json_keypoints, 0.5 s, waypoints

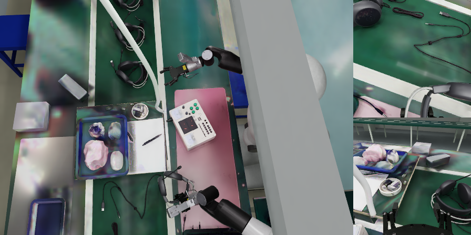R 464 -330 187, 93 27 -25, 28 -96 1, 69. L 425 324 86, 51 9 -86, 37 -92 13, 45. Camera 435 356 1499, -2 -33 -94, -100 5 0
{"right": {"points": [352.5, -361.7, 217.8, 451.7, -287.0, 186.8, 476.4, -372.9, 187.6]}, "left": {"points": [364.1, 313.6, 189.0, 437.2, 294.6, 90.3, 413.0, 354.3, 82.2]}}

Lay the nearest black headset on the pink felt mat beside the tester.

{"left": {"points": [291.3, 276.9, 185.0, 355.4, 284.7, 83.4, 346.0, 302.1, 80.8]}}
